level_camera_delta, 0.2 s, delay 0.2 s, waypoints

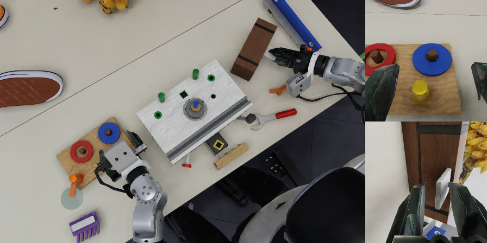R 242 717 363, -81 40 43, -35 -92 19, 24. L -156 713 130, -55 42 72, 80 0 60, 72. Camera 771, 1 97 25, 100 -1 0

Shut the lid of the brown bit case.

R520477474486502500476 L500500499500500500501
